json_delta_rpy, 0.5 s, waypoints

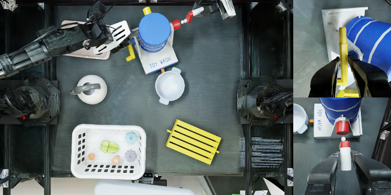R 304 -160 198, -23 60 -77, 94 35 0, 17. L 210 75 153, 18 -46 -87, 32 -81 50, 13. Camera 8 16 870, 1 -1 -100, 0 -100 1

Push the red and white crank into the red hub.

{"right": {"position": {"x": -12.3, "y": 23.1, "z": 0.9}, "rotation": {"roll": -0.1, "pitch": 0.0, "yaw": -0.1}, "grip": 0.00}, "left": {"position": {"x": 0.1, "y": 0.1, "z": -0.1}, "grip": 0.00}}
